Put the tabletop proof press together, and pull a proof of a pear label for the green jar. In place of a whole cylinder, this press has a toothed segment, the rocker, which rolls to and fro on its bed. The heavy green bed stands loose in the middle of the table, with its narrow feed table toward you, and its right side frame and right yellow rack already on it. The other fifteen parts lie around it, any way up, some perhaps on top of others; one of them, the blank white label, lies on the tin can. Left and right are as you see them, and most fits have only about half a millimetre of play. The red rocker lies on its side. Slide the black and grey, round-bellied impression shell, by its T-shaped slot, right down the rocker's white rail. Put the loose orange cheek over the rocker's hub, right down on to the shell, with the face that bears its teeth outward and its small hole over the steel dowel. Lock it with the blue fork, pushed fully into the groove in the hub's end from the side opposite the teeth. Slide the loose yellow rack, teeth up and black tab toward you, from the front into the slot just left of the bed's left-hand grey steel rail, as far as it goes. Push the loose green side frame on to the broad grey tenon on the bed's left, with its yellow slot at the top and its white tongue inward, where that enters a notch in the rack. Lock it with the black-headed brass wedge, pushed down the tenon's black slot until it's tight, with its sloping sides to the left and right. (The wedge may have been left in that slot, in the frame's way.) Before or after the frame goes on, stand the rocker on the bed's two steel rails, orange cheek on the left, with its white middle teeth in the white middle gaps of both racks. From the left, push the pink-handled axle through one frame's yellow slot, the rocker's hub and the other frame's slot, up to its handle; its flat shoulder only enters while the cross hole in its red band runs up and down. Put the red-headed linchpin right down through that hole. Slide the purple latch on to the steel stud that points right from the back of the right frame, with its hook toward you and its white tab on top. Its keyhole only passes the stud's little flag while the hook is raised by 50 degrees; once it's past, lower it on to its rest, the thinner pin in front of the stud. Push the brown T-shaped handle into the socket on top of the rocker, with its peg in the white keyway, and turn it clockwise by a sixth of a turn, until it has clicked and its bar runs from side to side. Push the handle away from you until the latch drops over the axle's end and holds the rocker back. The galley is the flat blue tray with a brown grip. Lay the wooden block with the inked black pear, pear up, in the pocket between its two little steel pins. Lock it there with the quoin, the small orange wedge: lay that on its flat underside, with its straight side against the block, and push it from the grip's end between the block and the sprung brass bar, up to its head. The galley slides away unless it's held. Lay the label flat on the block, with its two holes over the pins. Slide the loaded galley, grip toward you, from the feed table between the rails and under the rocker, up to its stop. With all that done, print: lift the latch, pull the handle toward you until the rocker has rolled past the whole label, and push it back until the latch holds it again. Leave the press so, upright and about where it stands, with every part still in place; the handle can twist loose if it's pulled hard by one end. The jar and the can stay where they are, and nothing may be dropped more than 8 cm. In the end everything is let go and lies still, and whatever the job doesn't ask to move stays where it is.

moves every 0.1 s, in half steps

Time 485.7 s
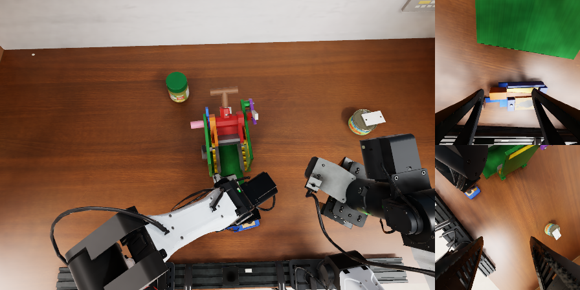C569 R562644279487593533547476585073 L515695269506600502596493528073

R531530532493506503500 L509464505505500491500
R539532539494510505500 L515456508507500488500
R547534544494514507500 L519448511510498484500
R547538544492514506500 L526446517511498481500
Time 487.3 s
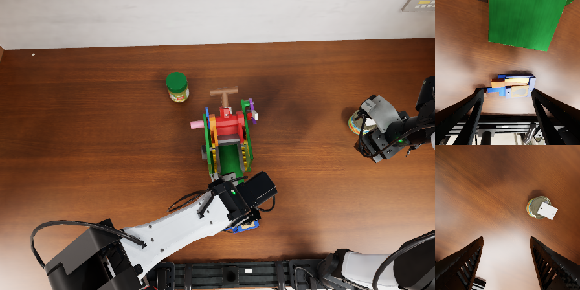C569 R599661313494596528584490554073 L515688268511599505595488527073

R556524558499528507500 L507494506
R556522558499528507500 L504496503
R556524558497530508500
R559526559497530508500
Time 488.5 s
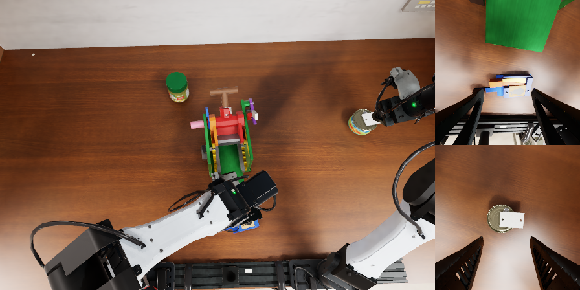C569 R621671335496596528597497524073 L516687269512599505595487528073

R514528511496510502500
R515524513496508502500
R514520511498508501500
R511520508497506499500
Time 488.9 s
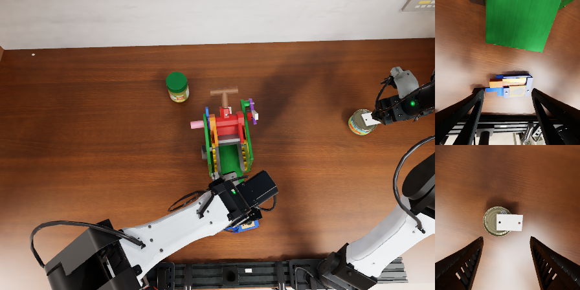C569 R622673337496596527598498521073 L516687269512599505595487528073

R507524506
R506526508
R505524506
R503520501
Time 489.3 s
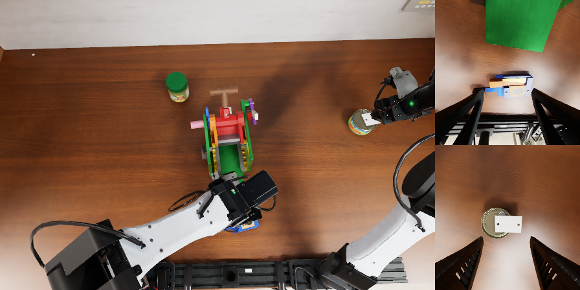C569 R623675337496596527598498520073 L516687269512599505595487528073

R503516501
R503516501
R503516501
R503516501
R502514499
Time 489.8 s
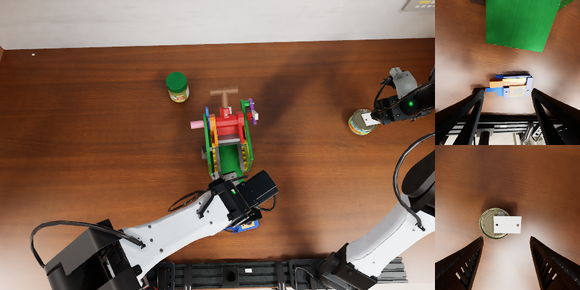C569 R623676338497596527598498519073 L516687269512599505595487528073

R501510497
R499506498
R499504498
R499504498
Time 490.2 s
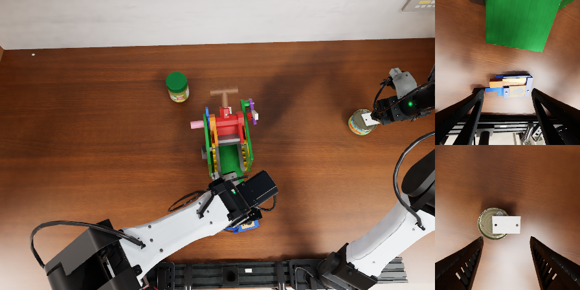C569 R624676338498596526598497519073 L516687269512599505595487528073

R498504496
R497504499
R497504499
R499504498
R499504498
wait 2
R498514501
R495528504
R495536504
R494534505
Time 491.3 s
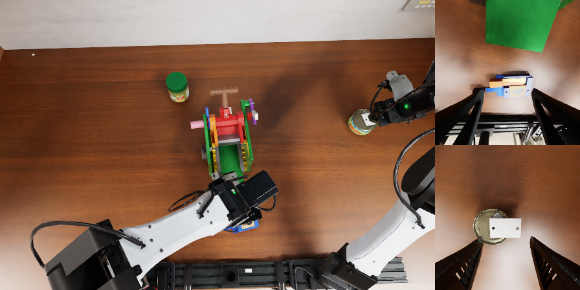C569 R624681338498596526598497518073 L516687269512599505595487528073

R494528505
R492520506
R491512504
R492512506
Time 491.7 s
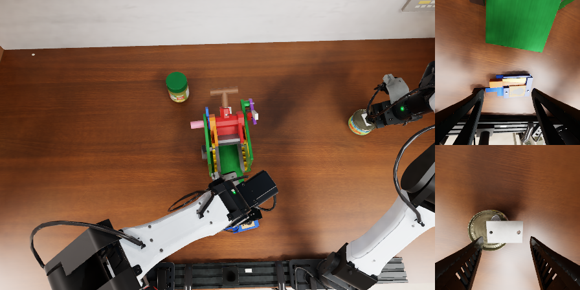C569 R624684339498596526598498518073 L516687269512599505595487528073

R492514506
R490516507
R489516505
R492512506
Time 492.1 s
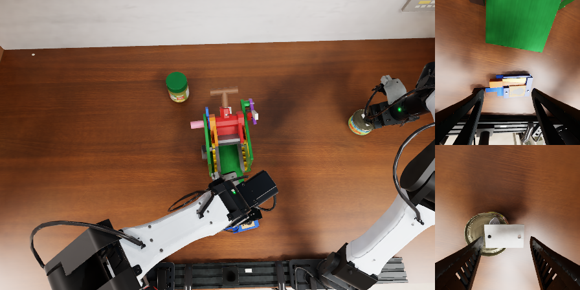C569 R624687339497596526598498518073 L516687269512599505595487528073

R491506504
R493502503
R493500503
R493500503
R493500503
R493500503
R493500503
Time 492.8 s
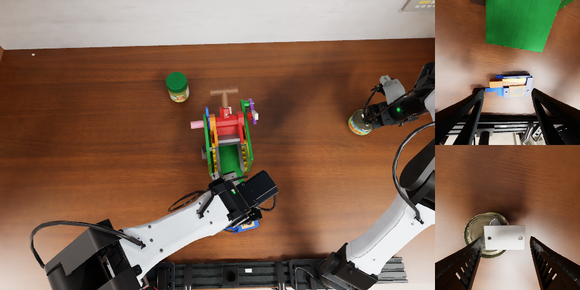C569 R624687340497597526598498518073 L516687269512599505595487528073

R495500503
hold
hold
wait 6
R502500499500500500495
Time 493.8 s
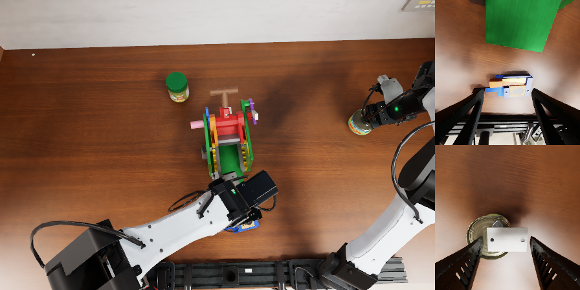C569 R623687340497597526598498519072 L516687269512599505595487528073

R504500498500500500495
R502500499500500500490
R502500499500500500490
R500500500500500500490
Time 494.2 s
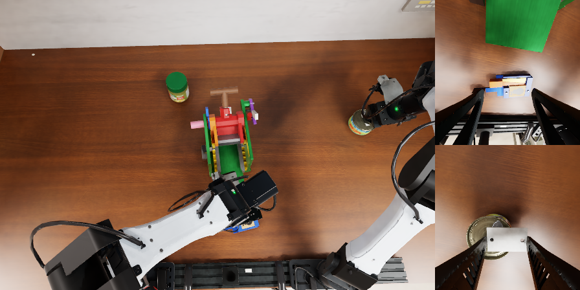C569 R623687340497596526598498519062 L516687269512599505595487528073

R500500500500500500490
R500500500500500500495
R500500500500500500495
R500500500500500500495
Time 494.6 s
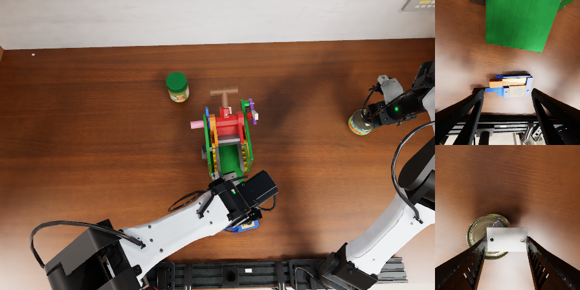C569 R623687340497596526598498519061 L516687269512599505595487528073

R500500500500500500505
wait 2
R500494500 L496490502500498500500
R500488500 L491480504
R496474497504500498500 L483454506500492500500
R491460495505500497500 L475434507500490500500
R474452482507498497500 L466424516501484497500
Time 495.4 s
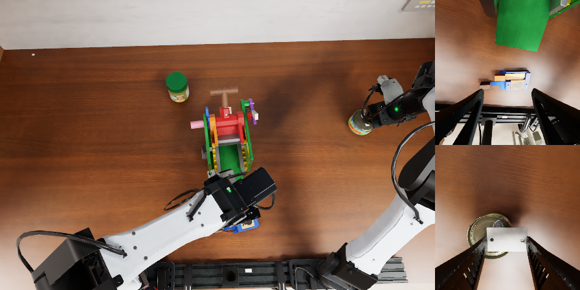C569 R622687339497597525598498519061 L513679269512599506595487530073

R459442470509500496500 L460424523501480497500
R461440479511500495500 L465446519500482500500
R451442481514498496500 L460464519500480500500
R440454471512498497500 L451478519498478501500
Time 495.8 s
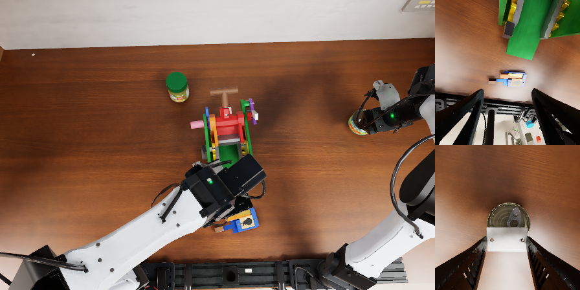C569 R615684333497596526598498519061 L507669273513599508591485538073

R430462460508500498500 L442480518498474501500
R428462461508500498500 L438494518496474502500
R431462462508500498500 L433510516495472503500
R430464460508502498500 L426526513494472505500
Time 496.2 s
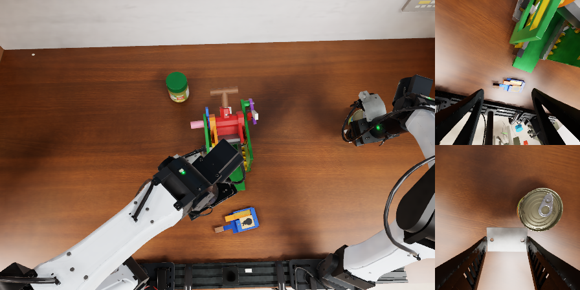C569 R603683324496597526598499521061 L498665279514598513584482551073

R453468476510502498500 L442532499490480507500
R452470474510502498500 L449538495490484507500
R445474468508502498500 L452542496492484506500
R429474458506500499500 L446546499492482506500
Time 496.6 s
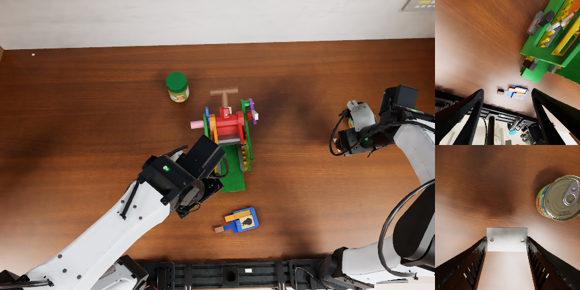C569 R594682317496597525598499521061 L491668281511599513579483559073

R452470478510502498500 L458536496491488504500
R454472478510502498500 L468534493493492503500
R448476469508504498500 L473532490493494503500
R431478457506502499500 L473534489493494503500
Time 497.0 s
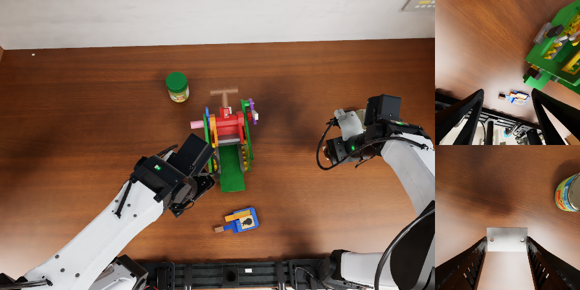C569 R584681310496597526598499522061 L487671283511598514575483564073

R452476474508502498500 L477532489491496504500
R454478473509504500500 L482526486491500504500
R448482465506504499500 L489524485491502504500
R433482456507502501500 L489524485491502504500
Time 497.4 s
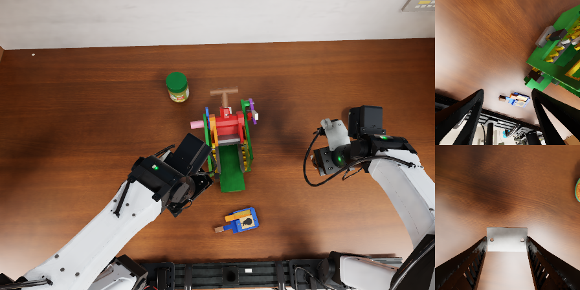C569 R575681304495596526597499523061 L486671283511599514574483565073

R454480473507504501500 L489524485491500504500
R455482470504506500500 L489524485491500504500
R446486461504506500500 L491520486493500503500
R434486449 L496514491
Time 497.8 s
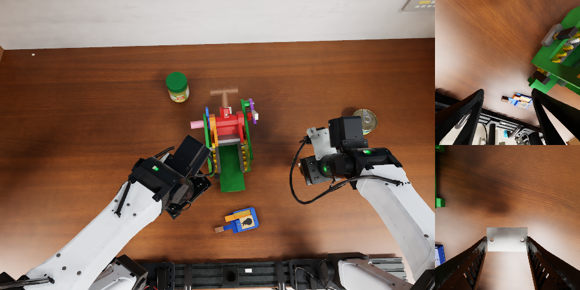C569 R565680298494596527597499525061 L485673281509599512574486565073

R457486465504506500500 L497508495
R458486467503508501500 L499506498
R450490460503508501500 L499506498
R436488448504506503500 L501504497
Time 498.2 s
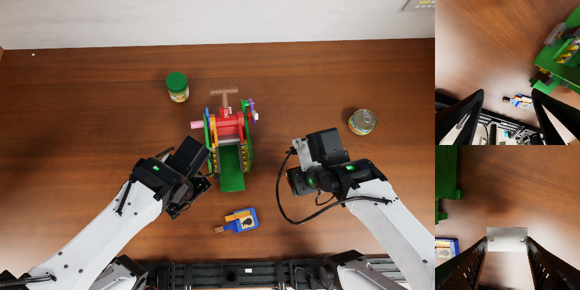C569 R556680291494596526597499526061 L484674281508599511575487565073

R459486464505508502500
R460488466505510502500
R453490460504510500500
R439490451503508501500
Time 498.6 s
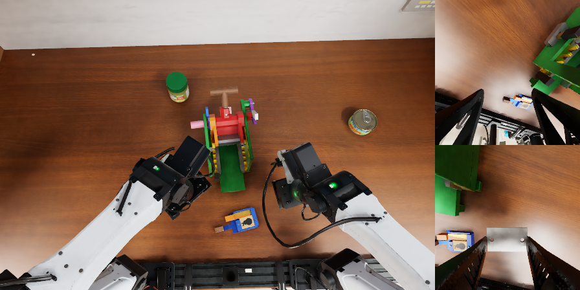C569 R546680284494596526596499527061 L484674281508599510575487565073

R460490468503510501500
R460490468504512503500
R453488462505510502500
R440488453505508502500
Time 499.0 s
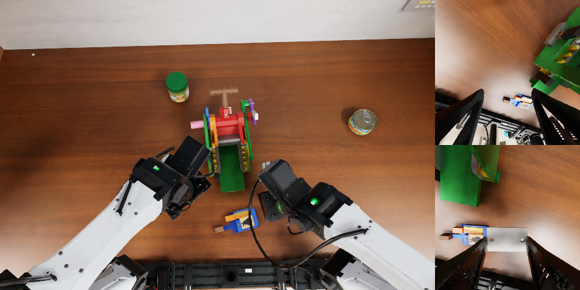C569 R537680276493597525596499528061 L484674281508599510575487565073

R459488470505512502500
R459492473504514505500
R449496471506512504500
R443496469504508505500
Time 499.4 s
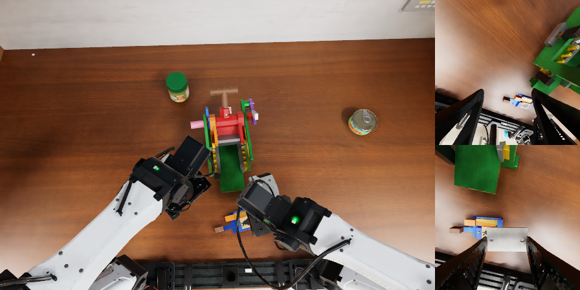C569 R531682268495597524596498527061 L484674281508599510575487565073

R451504481507510506500
R455506493509510509500
R463508496508508507500
R477504498507508506500
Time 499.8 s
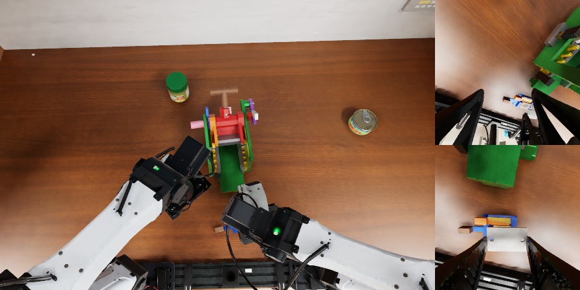C569 R524685265494597525597499525061 L484674281508599510575487565073

R489508501506506504500
R495510503505504502500
R499514503
R497514504
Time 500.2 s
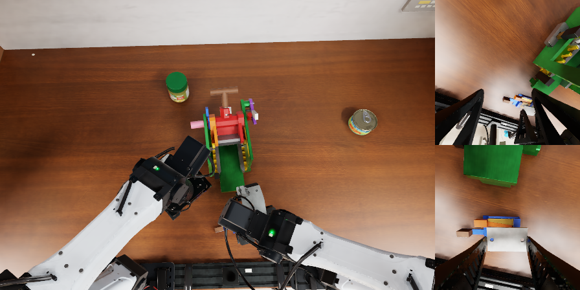C569 R523688265494597525597500523061 L484674281508599510575487565073

R497512504
R499506503
R499504503
R497506504
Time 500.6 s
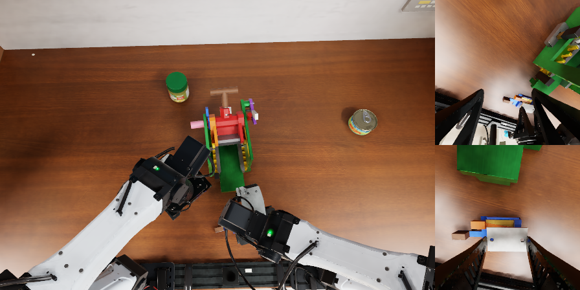C569 R523690265494597525597500523061 L484674281508599510575487565073

R497504504
hold
R497496504
R495494504
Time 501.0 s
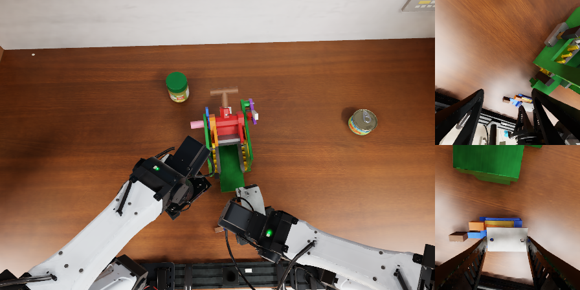C569 R523691265494597526597499523061 L484674281508599510574487565073

R496494502
R498496501
R498496501
R499496503
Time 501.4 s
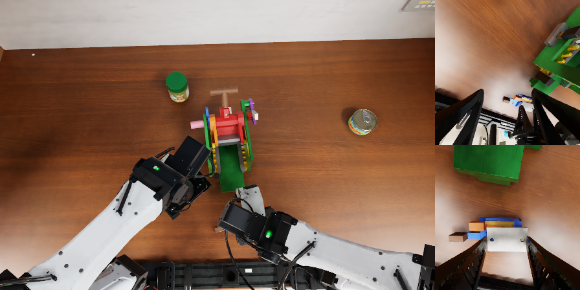C569 R523691265495596527597499523061 L484674281508599510574487565073

R498496501
R498496501
hold
hold
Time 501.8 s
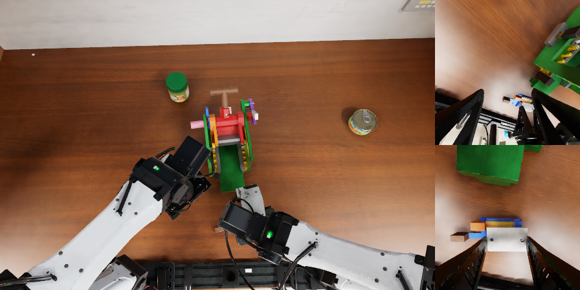C569 R523691265494596527597500523061 L484674281508599510574487565073

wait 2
R496500497
R496502495501500502500
R492502493
R494502492
R497502495
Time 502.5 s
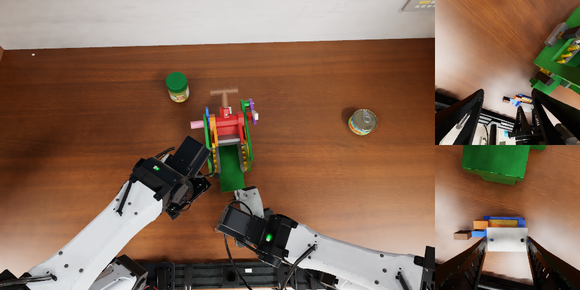C569 R522691264493596527597500524061 L484674281508599510574487565073

hold
hold
hold
R499504498504502498500
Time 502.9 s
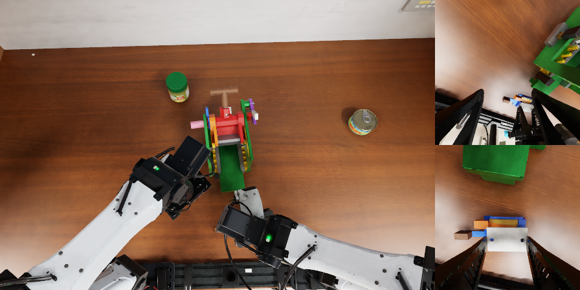C569 R522691264493596528597501523061 L484674281508599510574487565073

R500504500
R502506499
R504508500500500496500
R502510499
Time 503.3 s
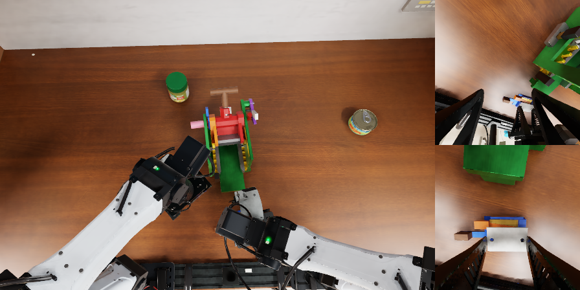C569 R522691264493595529597500523061 L484674281508599510574487565073

R502510499
R502508499
R502506499
R502506499
R502506499
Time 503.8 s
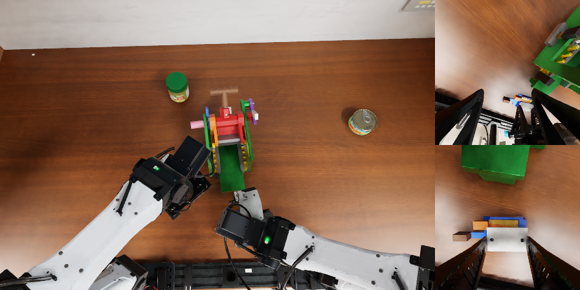C569 R522692264494595529597500522061 L484674281508599510574487565073

R502506499
hold
hold
hold
